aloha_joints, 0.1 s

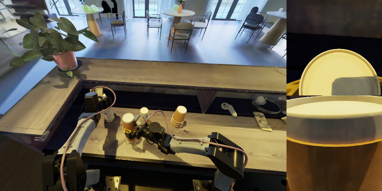R joints 61 107 59 41 0 0, 265 163 196, 49 87 -11, 87 -49 0, 79. L joints 7 77 55 -3 0 0, 423 361 230, 90 11 -43, 12 -99 0, 61. Camera -80 76 811, 69 2 -73, 4 -100 1
[0.121, 1.343, 0.957, -0.055, 0.000, 0.003, 0.64, 1.060, 1.863, 1.024, 0.724, -0.002, 0.001, 0.83]

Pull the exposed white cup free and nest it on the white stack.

[0.115, 1.363, 0.928, -0.007, -0.005, 0.001, 0.60, 1.057, 1.871, 0.993, 0.768, -0.006, -0.004, 0.80]
